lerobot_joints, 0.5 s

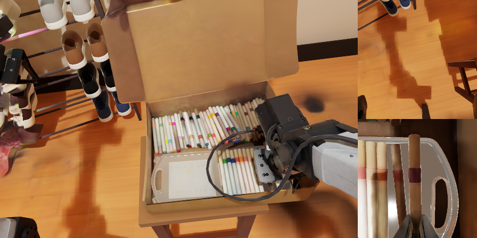R joints 28 79 48 -39 9 10, 271 -199 46, 36 1 -93, 25 -96 8, 9. L joints 14 78 99 -84 5 10, 279 361 279, 47 3 -88, 4 -100 -1, 98. Camera -35 -98 589, 60 21 -77, 20 -97 -11
{"right_j1.pos": 27.7, "right_j2.pos": 79.4, "right_j3.pos": 47.8, "right_j4.pos": -38.9, "right_j5.pos": 9.1, "right_j6.pos": 10.3, "right_grip.pos": 9, "left_j1.pos": 13.5, "left_j2.pos": 77.9, "left_j3.pos": 99.0, "left_j4.pos": -83.6, "left_j5.pos": 5.0, "left_j6.pos": 10.2, "left_grip.pos": 100}

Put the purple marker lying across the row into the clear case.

{"right_j1.pos": 27.2, "right_j2.pos": 78.8, "right_j3.pos": 46.8, "right_j4.pos": -37.6, "right_j5.pos": 8.3, "right_j6.pos": 9.8, "right_grip.pos": 4, "left_j1.pos": 13.5, "left_j2.pos": 77.9, "left_j3.pos": 99.0, "left_j4.pos": -83.6, "left_j5.pos": 5.0, "left_j6.pos": 10.2, "left_grip.pos": 100}
